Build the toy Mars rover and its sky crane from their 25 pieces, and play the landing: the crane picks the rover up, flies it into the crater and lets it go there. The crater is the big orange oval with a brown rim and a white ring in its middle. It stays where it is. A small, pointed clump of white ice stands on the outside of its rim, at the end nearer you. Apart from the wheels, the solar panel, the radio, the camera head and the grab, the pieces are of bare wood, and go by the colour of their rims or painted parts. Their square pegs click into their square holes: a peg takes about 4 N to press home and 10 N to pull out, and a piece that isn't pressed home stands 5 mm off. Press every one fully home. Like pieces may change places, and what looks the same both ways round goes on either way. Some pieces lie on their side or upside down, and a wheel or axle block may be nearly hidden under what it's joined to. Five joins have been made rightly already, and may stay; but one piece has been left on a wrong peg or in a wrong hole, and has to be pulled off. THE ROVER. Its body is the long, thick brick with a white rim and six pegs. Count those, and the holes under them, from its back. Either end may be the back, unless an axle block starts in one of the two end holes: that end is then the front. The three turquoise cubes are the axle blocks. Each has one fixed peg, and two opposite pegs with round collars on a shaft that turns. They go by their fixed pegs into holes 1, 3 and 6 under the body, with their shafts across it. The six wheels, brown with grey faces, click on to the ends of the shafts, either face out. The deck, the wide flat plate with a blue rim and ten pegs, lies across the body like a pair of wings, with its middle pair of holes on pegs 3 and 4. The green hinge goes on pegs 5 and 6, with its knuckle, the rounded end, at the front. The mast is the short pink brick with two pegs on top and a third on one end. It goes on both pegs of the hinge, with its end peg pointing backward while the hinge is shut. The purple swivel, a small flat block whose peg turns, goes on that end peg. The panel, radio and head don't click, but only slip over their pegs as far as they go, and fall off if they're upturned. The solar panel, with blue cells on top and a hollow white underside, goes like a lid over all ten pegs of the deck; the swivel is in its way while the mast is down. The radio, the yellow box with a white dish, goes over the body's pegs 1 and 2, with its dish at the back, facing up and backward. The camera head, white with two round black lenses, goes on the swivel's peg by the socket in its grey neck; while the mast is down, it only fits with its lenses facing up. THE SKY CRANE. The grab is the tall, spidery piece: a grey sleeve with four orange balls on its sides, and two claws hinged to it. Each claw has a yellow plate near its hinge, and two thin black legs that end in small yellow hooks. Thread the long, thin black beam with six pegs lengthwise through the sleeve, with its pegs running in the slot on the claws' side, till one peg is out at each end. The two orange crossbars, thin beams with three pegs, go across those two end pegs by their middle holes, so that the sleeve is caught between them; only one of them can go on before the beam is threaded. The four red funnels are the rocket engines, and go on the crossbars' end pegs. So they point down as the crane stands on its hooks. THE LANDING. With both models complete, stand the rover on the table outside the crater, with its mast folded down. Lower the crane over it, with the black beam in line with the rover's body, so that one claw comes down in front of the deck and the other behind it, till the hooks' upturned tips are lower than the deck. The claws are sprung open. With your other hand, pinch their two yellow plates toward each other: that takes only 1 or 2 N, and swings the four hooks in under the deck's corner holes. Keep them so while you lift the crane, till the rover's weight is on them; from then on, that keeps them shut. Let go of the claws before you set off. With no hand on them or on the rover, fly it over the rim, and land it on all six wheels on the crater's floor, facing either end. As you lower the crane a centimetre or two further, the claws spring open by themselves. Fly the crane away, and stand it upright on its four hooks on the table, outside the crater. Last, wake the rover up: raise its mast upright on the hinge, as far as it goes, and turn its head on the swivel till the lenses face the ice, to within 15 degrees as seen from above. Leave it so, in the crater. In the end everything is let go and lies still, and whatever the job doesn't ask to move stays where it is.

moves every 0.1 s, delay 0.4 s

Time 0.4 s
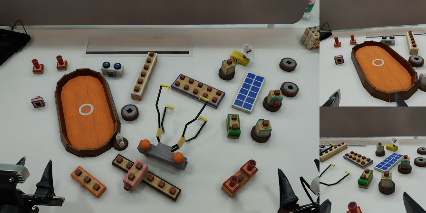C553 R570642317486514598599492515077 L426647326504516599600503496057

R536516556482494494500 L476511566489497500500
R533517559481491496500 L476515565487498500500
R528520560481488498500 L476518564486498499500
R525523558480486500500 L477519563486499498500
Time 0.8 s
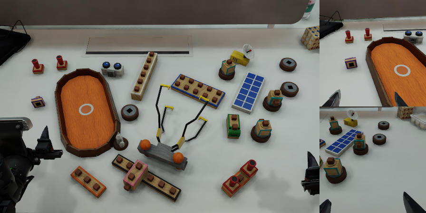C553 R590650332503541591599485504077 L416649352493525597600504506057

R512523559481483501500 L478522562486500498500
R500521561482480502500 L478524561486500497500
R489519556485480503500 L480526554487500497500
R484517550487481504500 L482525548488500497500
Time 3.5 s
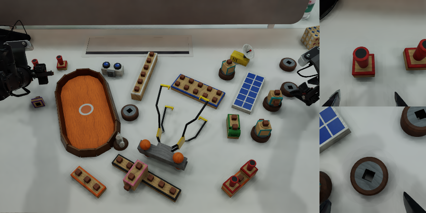C553 R597669392466580550583500556077 L392669413494560580600500508057

R502506507 L498508505
R502504503 L499506501
R503502501500502499462 L500505500500499500462
R503501501500502499462 L500505500500499500462
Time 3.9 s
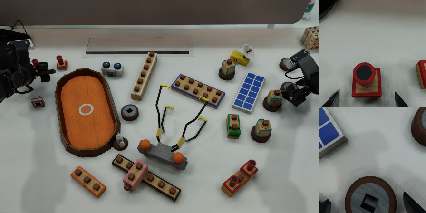C553 R593676397466579550582500557077 L390675420493560579600500509057

R503501501500502499476 L499505500500499500475
R502501501500501499488 L499504500500499500489
R503501500500501499488 L500504500499499500489
R502501500500501499488 L500504499499500500489
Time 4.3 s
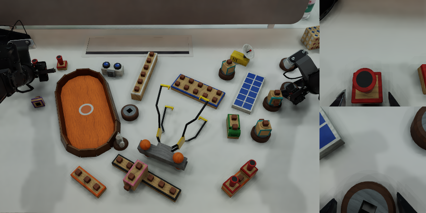C553 R593677398466579550583500556058 L390675420492560580600500509037

L499503499
L500503499
L501503499
L500503499
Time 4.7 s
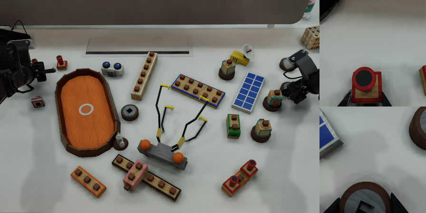C553 R593677399467579551583499556052 L390676421492560580599500510031

L500503499
L500503499
L501503499
L500502498
L500502499
L500502499
L501502499
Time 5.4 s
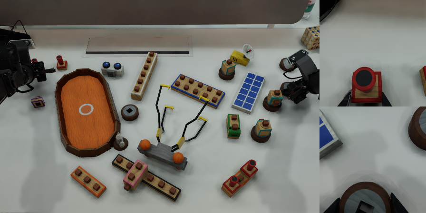C553 R593677399467579551583499555052 L390676421492560580599500510031

L500502499
L500502499
L500502499
L500502499
hold
L500502499
hold
R500489499 L500488499
R500477499 L499474499501499499490
R497457497 L504468494501501500490
R491439496502498503490 L509461492503502500490
R486434493503498503490 L516460483506504501490
R483440489502498504490 L521462474507506501490
R478457483500500504490 L530463464509508501490
R474468478500500504490 L535462457510509501490
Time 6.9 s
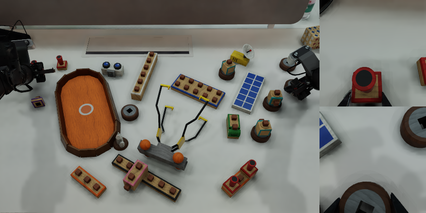C553 R595667398471582550584497553052 L391674416493565576599499510031

R466480470501501503490 L537462454510510502490
R462486466503503503490 L536464453510511502490
R457489461505504503490 L536471452509511501490
R454489459506504503490 L536476451509512501490
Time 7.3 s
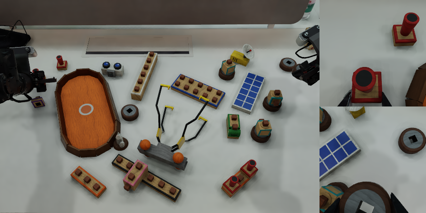C553 R591651391472582549586498552052 L401669398498567574600498504031

R456490461505503504490 L537479450509512500490
R459491465505502504490 L538479450509513500490
R468498474504501504490 L538480451509514500490
R475504481504500504490 L538481450509514500490
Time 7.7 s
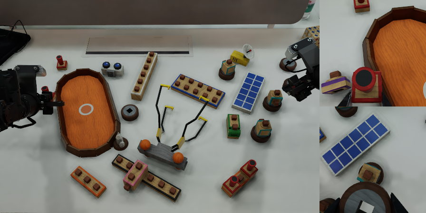C553 R580650376475583550588498547052 L413666378506566575600499493031

R481513490503498504490 L538484449508515500490
R484519494503497503490 L539486448507516499490
R488517500503497503490 L538489448507517499490
R491511503503498503490 L538492447506518499490
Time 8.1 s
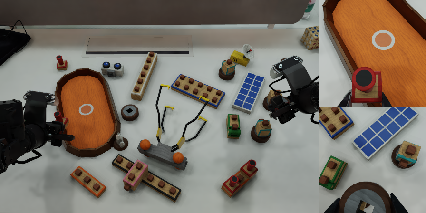C553 R568650361477582553590497544052 L427665355518566573597499477031

R493502506503498504490 L534493454506518498490
R493499504502498504490 L531493459505517498490
R492497503502497504490 L523496472505513498490
R492497503502497504490 L518498482506510498490
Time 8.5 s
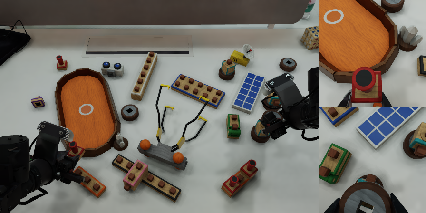C553 R565659357477582553590497544052 L441664332532564570591499459031

R491496502502497504490 L510502495506506498490
R491496502501497504490 L507502504506503498490
R493497502501498503490 L505497507506502498490
R496498501 L502496505504501499490
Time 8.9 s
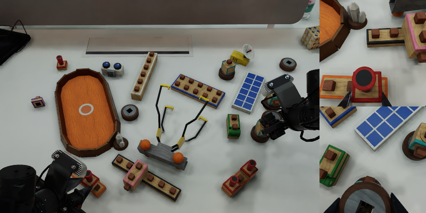C553 R565660358477581554590496543052 L451667316544564562582499443031

R498498502 L501496503
R499499501 L502496502
L502496502
L501496503
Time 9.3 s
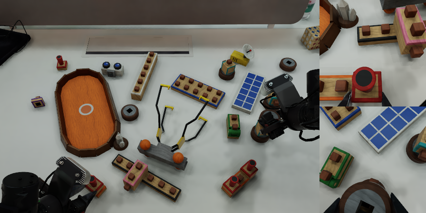C553 R564659358474580554589499545052 L453669315547561563580500440031

L501496502
L501496502
L501496502
L501497502
L501497502
L501497502
L501497502
L501497502
L501498501
L501498501
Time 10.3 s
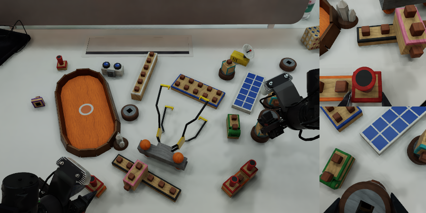C553 R564659358473580554589499545052 L453669315548561563580500440031

hold
hold
R499501499500500501490 L500498500
R498503499500500502490 L499498500
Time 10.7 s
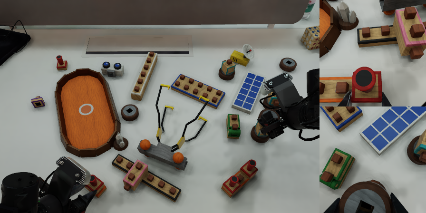C553 R564659358473580554589499545052 L453669316548561564580501440031

R499504499
R500504498 L499502499
R500504499 L499503499
R500504499 L499504499
R500505498 L499504500
R500505498 L499504500
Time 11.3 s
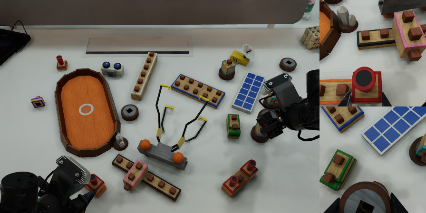C553 R563659358472579555589500545052 L453668316549560564579501439031

R501506498 L500505500
R501506499 L500506499
R500505499 L499505499
R500504499 L499504499
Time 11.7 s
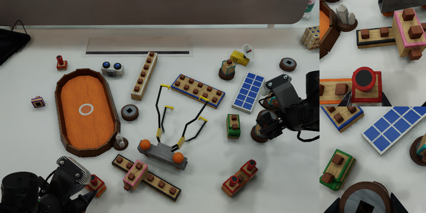C553 R563660358472579555589500545052 L453668316549560563579501439031

R501502498 L499504499
R501502498 L498503499
R501502498 L498502499
R500502498 L499502498
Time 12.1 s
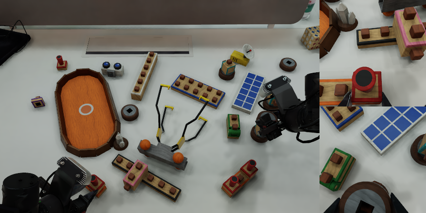C553 R563661359472579555589500545052 L453669316549559564579501439031

L499502498
L500502499
hold
hold
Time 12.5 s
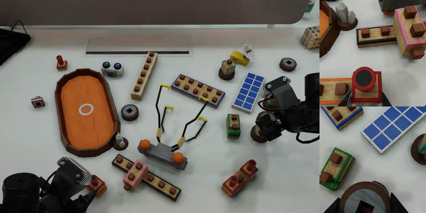C553 R563662358472579555589501545052 L453670316549560564579501439031

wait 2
R502509494496504498490 L499504499499500500490
R504518488492509496490 L498508497498500501490
R505523485490508496490 L497514493495499503490
R506526482488505497490 L494521489491499504490
R505523483489503498490 L490527486489497505490
R504520485490502498490 L489531482487497506490
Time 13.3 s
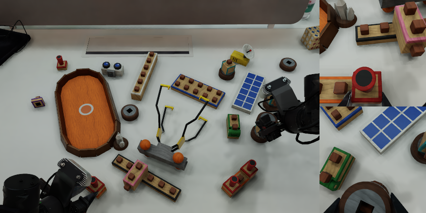C553 R563662358475579556591499542052 L453670316549560563579500439031

R504520485490502498490 L490527483488498506490
R505520485490502498490 L490526484488497506490
R502511492495501499490 L490526483488497506490
R499502500500500500490 L489525483489497506490
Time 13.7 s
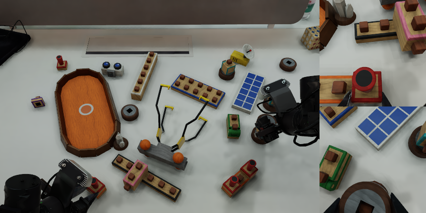C553 R563663358477580555592499540052 L453672316549561563579500438031

R499500502501500500490 L492514490494498504490
R499499504502499500490 L497502497499499501490
R499500504 L499501499500499500490
R499500503 L501500501502500500490
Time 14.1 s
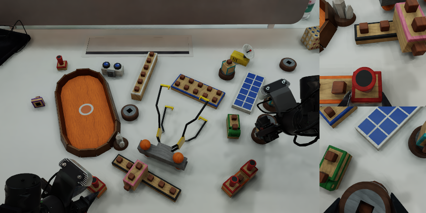C553 R563663358477580555592500539052 L453672316549561563579500438031

R499500502
hold
R499500502
hold
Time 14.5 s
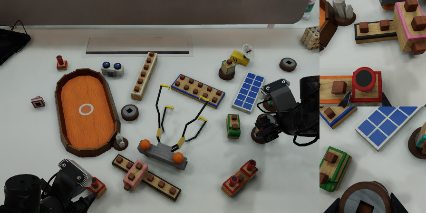C553 R563663358477580556592499539052 L453672316549560563579500438031

hold
hold
hold
hold
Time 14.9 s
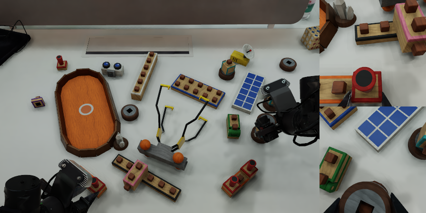C553 R563663358477580556592499540052 L453672316549560564579501438031

R500499501500500500524 L499500501500499500540
R499499501500500500524 L498499501500499500540
R499499501500500500517 L500498501500500499530
L501498500500500499510
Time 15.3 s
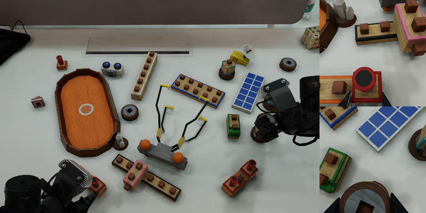C553 R563663358476579556592499540052 L453672316549560564579501438031

R504490493 L496492492
R508482486 L490485485
R510474482 L485482482499500499474
R511474482 L483483481498500500474
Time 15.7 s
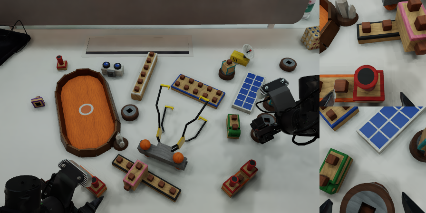C553 R562663359476579556591499540074 L453672316548560564579502439069

R514481497500502500500 L480484496498494500484
R517486513501503501500 L478486509498489500500
R525493534505505503500 L471485529500483499500
R532497546507506505500 L466482542502479499500
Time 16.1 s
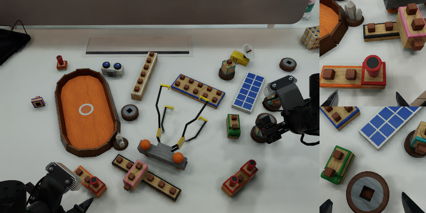C553 R565656355476579557591499540074 L448666312546559566581502442053

R537497556511506505500 L470484557504480499500
R538494560513505505500 L476486565505484499500
R538493562513503505500 L480489570506486499500
R538493562513502504500 L482490571506487499500
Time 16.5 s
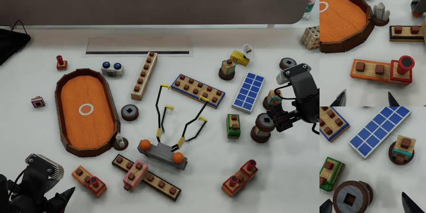C553 R574652365477576561593500536074 L436662319532561573591502459044

R537494559513501503500 L483491571506488498500
R536494556512501503500 L482491570506489498500
R531499547510500503500 L483492570506489498500
R526506539508500502500 L483494569505490498500
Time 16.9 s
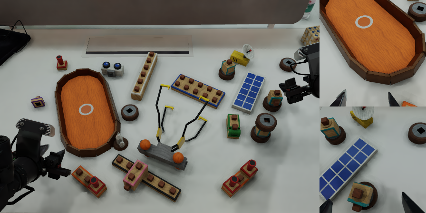C553 R586652385476565572595500531074 L429660340518560578597503475044

R518520528505500502500 L484498569504491498500
R514530522504500501500 L485500568504491498500
R510533515 L486502566504492499500
R509530512 L487502565503493499500
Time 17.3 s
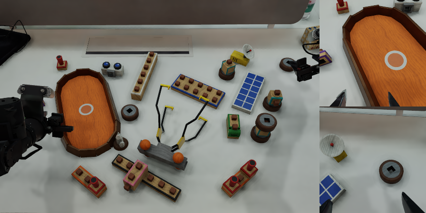C553 R598653406474554580595499531074 L422660366507556583599503489044

R507519509 L488502559502494498500
R506512507 L488502552502494498500
R505502504 L490502542502495499500
R504497502 L492501535501496499500
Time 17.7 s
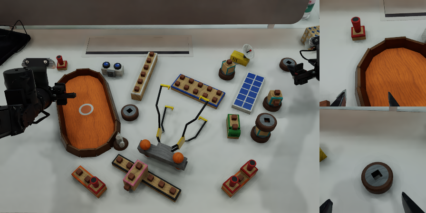C553 R602668414473552581595500531074 L415662396498552585600502501044

R503495501 L494499525501497499500
R503495501 L495498518
R503496501 L497497509
R503496501 L499496504
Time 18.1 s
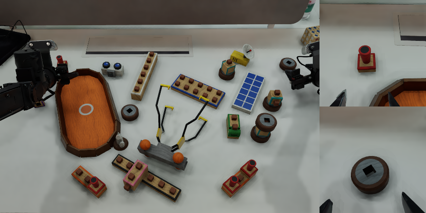C553 R603672415473551582595499531074 L412665413493550586600501507044

R502497500 L499494502
R501498500 L499494502
L500495501
L500495501
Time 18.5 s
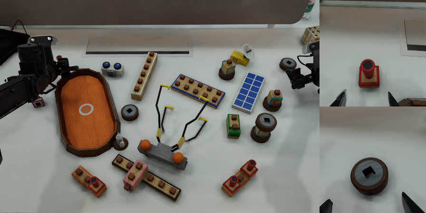C553 R604671415473551582595499531074 L410666417492550586600501509044

L500495501
L500496501
L500497501
L500498500
hold
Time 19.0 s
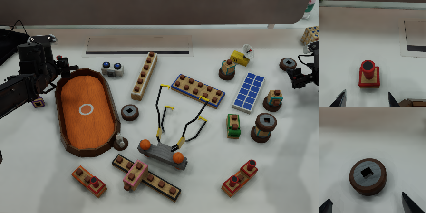C553 R604671415474550582595499531074 L410665417492550586600501509044

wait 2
R497504509 L500504509
R494509518 L499509518
R492516522 L498516522
R489523520 L498522520
R493519515 L499518516
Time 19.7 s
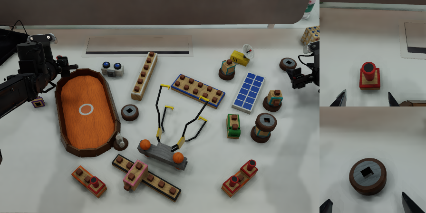C553 R604670416474550583595499531074 L410664419491549587600501509044

R496513511 L500512512
R500509506 L500507506
R501508502 L501505502
R500507500499501500465 L501505500499500499465
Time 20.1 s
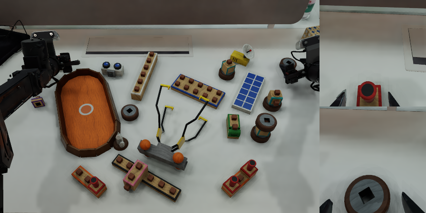C553 R601674424473549583595499532074 L409668426491549587600501509044

R500506500499501500465 L500504500500500499465
R499506500499501500478 L500505500500500499478
R500504500499501500488 L500505500500500500491
R501504500499501500488 L500504500499500500491
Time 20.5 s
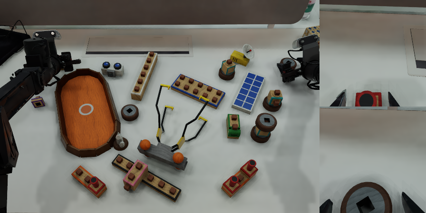C553 R600675426473549583595499531068 L409670429491549587600501509037

R501503500499501500488 L501504499499500500491
R500503499 L501504499
R500503499 L500504499
R500503499 L500504499
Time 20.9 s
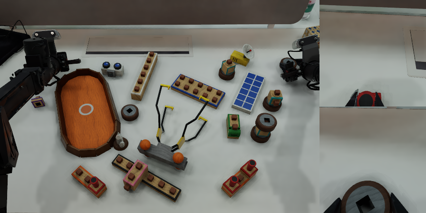C553 R601676426474549583595499531052 L409669429492549587600500510018

R500503499 L500503499
R500503499 L500503499
R500503499 L500503499
R500503499 L500503499
R500502499 L499503499
R500502499 L499503499
R500502499 L500503499
R500502499 L500502499
R500502499 L500502499
R500502499 L500502499
R500502499 L500502499
R500502499 L500502499
hold
R500502499 L500502499
hold
R500488500501500500490 L500489499
R500474501 L500477499
R494460500501501499490 L504466492499501500490
R488447500502501499490 L507456488501503501490
R476432502505504499490 L511450480505505501490
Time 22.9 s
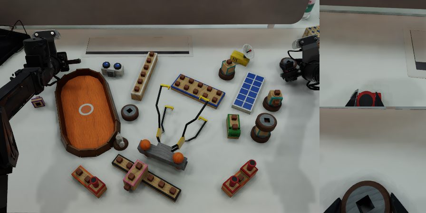C553 R601676426475550583595499530052 L409669429492549587600500510018

R464426502505507500490 L514450473507507501490
R456433501505510500490 L516459462507511501490
R454442499504511500490 L518467455508514501490
R451458498505513500490 L520472448508516501490
